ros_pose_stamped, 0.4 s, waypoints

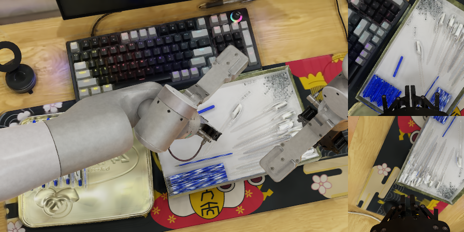R 363 -265 134, 1 0 -100, 81 58 0, 8. L 439 -77 76, 27 -29 -92, -73 -68 0, 2. Camera 108 18 1075, 33 -4 -94, -13 -99 0
right_pose: {position: {x: 0.3628, y: -0.2646, z: 0.1344}, orientation: {x: 0.458, y: 0.889, z: 0.000, w: 0.003}}
right_gripper: {position: 0.0084}
left_pose: {position: {x: 0.4386, y: -0.0772, z: 0.0762}, orientation: {x: 0.897, y: -0.393, z: 0.184, w: 0.080}}
left_gripper: {position: 0.0023}

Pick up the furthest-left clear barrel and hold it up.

right_pose: {position: {x: 0.3629, y: -0.2647, z: 0.1344}, orientation: {x: 0.458, y: 0.889, z: 0.000, w: 0.003}}
right_gripper: {position: 0.0080}
left_pose: {position: {x: 0.4330, y: -0.1179, z: 0.0366}, orientation: {x: 0.930, y: -0.364, z: 0.045, w: 0.019}}
left_gripper: {position: 0.0160}
